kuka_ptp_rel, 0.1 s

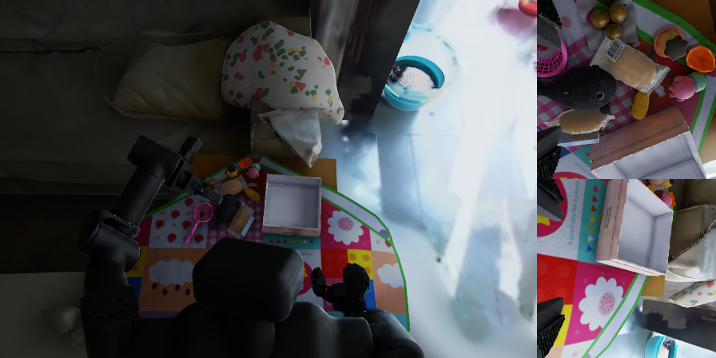R joints 57 -8 -3 -143 -6 28 4, 259 -219 120, 78 13 -61, 15 -99 -3, 82. L joints -50 25 -42 -65 21 78 -54, 476 152 84, -8 -54 -84, -48 -72 50, 81. Camera -39 -16 1307, 44 -1 -90, 1 -100 1

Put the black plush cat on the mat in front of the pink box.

L: PTP_REL {A1 -0.99, A2 -2.27, A3 -1.44, A4 4.22, A5 -0.73, A6 -2.01, A7 -0.19}
L: GRIP(81.5)
